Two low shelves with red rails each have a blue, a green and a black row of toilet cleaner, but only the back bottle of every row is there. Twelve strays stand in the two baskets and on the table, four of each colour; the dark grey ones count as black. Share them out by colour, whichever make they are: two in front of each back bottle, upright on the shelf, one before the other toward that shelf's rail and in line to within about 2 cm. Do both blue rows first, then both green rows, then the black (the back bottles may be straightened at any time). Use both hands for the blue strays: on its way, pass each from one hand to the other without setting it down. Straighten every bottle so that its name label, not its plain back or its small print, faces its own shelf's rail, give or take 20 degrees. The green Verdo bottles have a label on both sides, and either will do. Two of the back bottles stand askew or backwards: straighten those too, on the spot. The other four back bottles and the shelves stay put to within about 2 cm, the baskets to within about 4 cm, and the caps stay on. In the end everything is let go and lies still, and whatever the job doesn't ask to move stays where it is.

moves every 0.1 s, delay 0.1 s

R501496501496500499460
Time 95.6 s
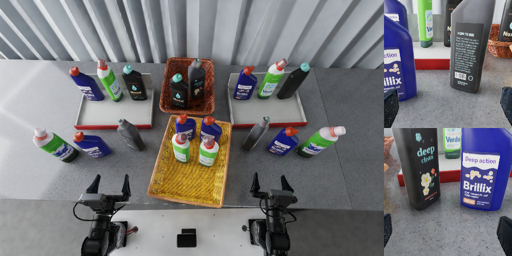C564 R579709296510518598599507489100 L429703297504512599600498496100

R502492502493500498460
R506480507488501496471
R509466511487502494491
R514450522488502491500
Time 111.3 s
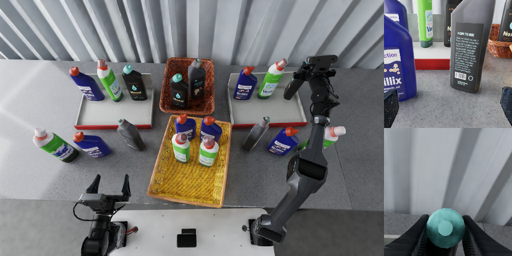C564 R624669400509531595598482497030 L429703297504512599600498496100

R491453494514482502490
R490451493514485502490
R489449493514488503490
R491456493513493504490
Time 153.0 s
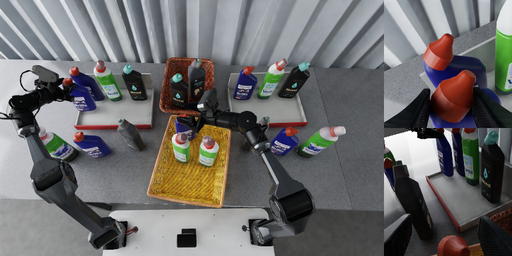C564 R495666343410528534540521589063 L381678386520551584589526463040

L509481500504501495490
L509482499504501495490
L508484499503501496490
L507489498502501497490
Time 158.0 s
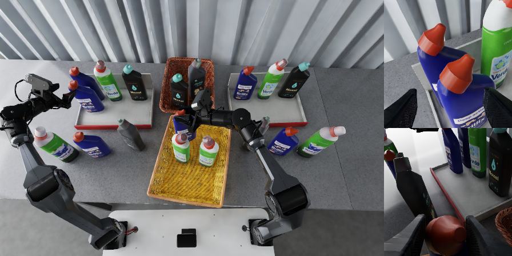C564 R491670343410533529538524589037 L381678378525548584592516463064

R503466501506503506490 L501498500
R503470501506503505490 L500498500
R503476501504503504490 L500498500
R503483501503502503490 L500498500
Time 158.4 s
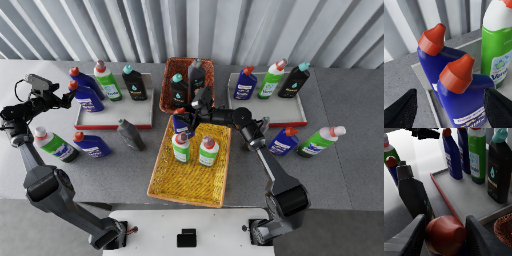C564 R491664343409529531538522590037 L381678378525548584592516463064

R502491502502502502490
R502498502
R502501503
R501503502
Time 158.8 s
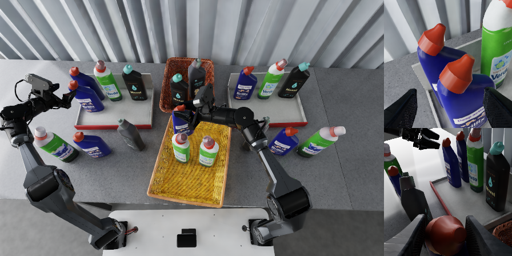C564 R491661344409527532538521590037 L381678378526548584591516463064

R501503501
R500503500
R500502500
hold
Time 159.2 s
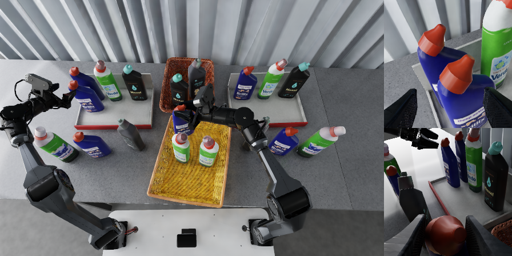C564 R492661344410527533539521590037 L381678378525547584591517463064

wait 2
R504489502503503500490 L499496490
R508477504505506501490 L498493480499501499500
R516458504508510502490 L509489469498503499500
R522442504510513504490 L520488464498505499500
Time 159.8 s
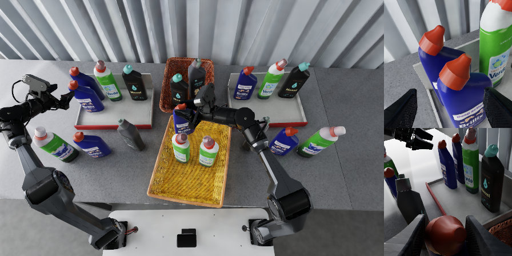C564 R493659344411526536542519589037 L381675374526547584591517463064

R528428499510515507490 L539489460498507497500
R531422496509516509490 L553489458499509495500
R532421492506515512490 L561491458500509493500
R532423489505514514490 L566492460500510492500
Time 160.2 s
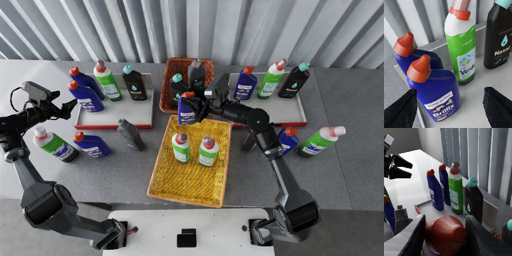C564 R500637343414516549551515585037 L392668360531547582589516457064

R531429484502512515490 L567494462501510491500
R529434480500510516490 L565495463501509490500
R523448473495505514490 L564495464501509490500
R519460469491500512490 L563495465501510489500
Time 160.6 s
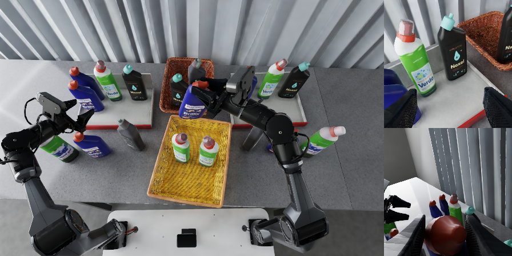C564 R509612332417502556555524580037 L416660344542540581585514449064

R512480468488497507490 L563495466502511488500
R506495470486495504490 L563496467501512487500
R496514471489494499490 L562496468500513487500
R488527472493493495490 L561495468500514486500
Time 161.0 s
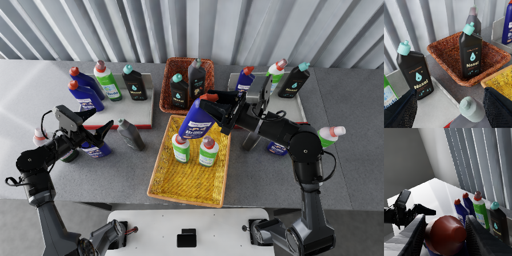C564 R511607313411506546545535582037 L438653329555530578579513440064

R483529479499495496490 L561495468499516486500
R481528487503496497490 L561495468498519486500
R484521497505499499490 L561496468497521487500
R487514506506501501490 L560496468496523487500
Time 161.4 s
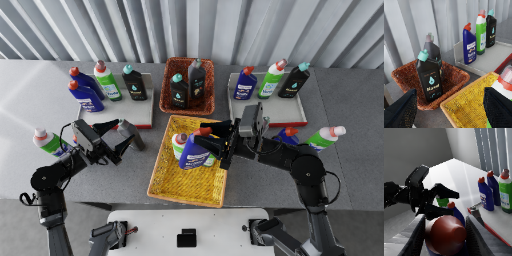C564 R506616296406512533535531589037 L459646314571519568567511426064

R491506517504504502490 L558495465496525488500
R494502525502506503490 L556493464496526490500
R495501529499507503490 L551494471496525492500
R495501530499507503490 L547495477496523494500
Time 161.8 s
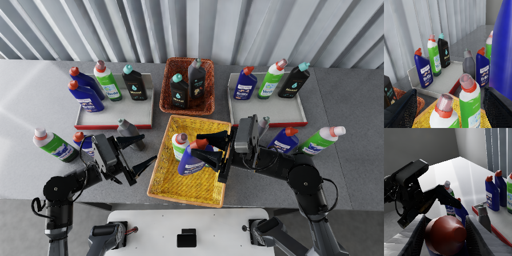C564 R505617293406511531533526591037 L476640298587510548547512412064

R495501530498507503490 L537497491496515496500
R495501530498507503490 L528499503497508497500
R496502529498506503490 L517505516495502498500
R497502524499505502490 L510509523494499499500
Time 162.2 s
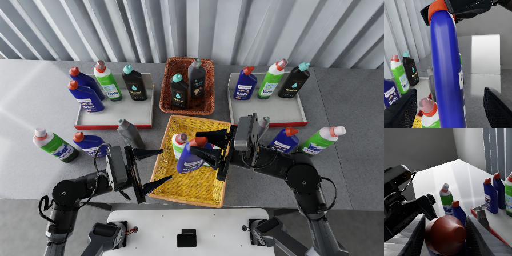C564 R504617296406510533535527590037 L487635286595504530529515406064

R495504512501503501490 L506511525493498499500
R493505500504501502490 L505512525492498500500
R491506493506499502490 L505512525492499500500
R491505489506498502490 L505512525492499500500
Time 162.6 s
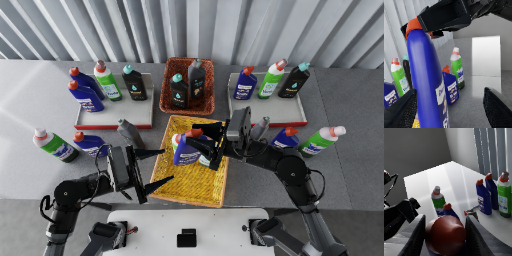C564 R500621301407510536537527589037 L488635287595504531530515406064

R494500487505497503490 L505511522493499500500
R497495487505498504490 L504509517494499500500
R500491487504498503490 L502506509497500500500
R502489487504498503490 L501503503
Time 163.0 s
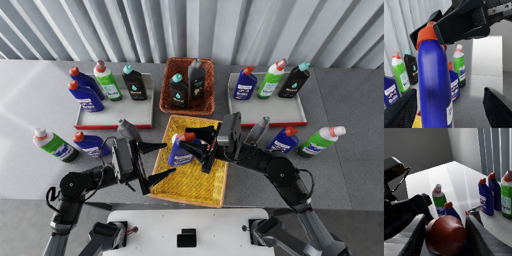C564 R497624301407508535536525590037 L489637292595506532531509406064

R504489487503498502490
R504490488503499502490
R504490488503499502490
R504490488503499502490 L500501499
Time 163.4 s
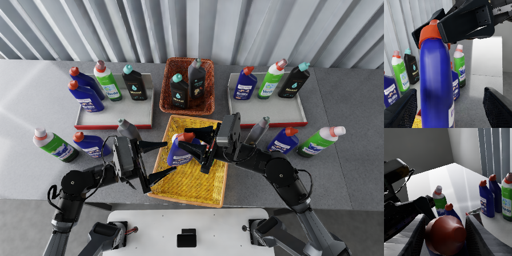C564 R497624300406507535535525590037 L489637293595505532531509405064

R504492490
R502495494
R500498497
hold
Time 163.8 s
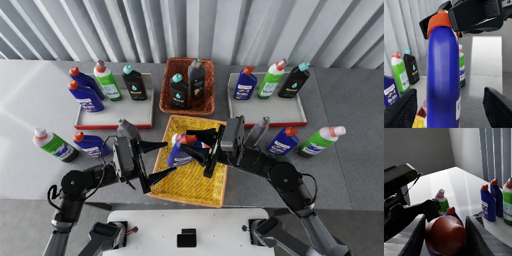C564 R498621298406504535535524591037 L489637292595505531531509405064

hold
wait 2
L508504506
L516508512501500499500
L523506515502499499500
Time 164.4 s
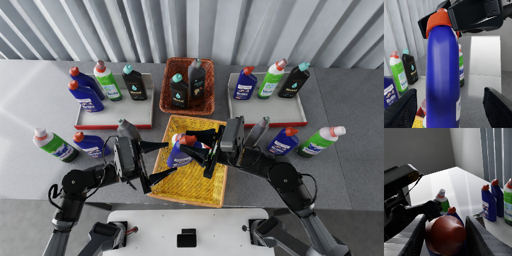C564 R498621298406504534534524591037 L490638293595506530530510405064

L526502515503498498500
L525499512502498499500
L522496510
L515494505
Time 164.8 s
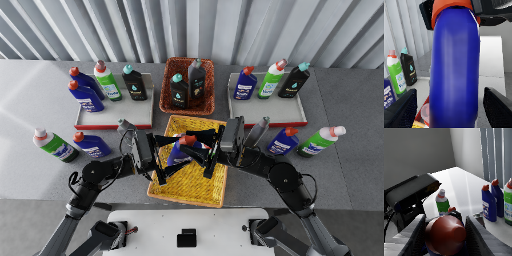C564 R498621298406504534534524591037 L500642299595506530530508405064

L510493502503499499500
L504492499503499499460
L501491497503499499460
L499490495503500499460
